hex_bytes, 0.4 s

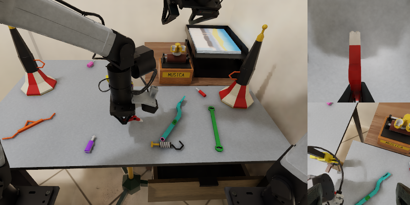R 67 148 488, -35 77 54, 91 13 40, 79. L -81 421 396, -1 100 3, 13 3 -99, 8. Camera 465, 2 66 75, 100 -3 0

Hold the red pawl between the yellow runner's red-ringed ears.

8008008008008008003127F87FE8977F78047F2FFF
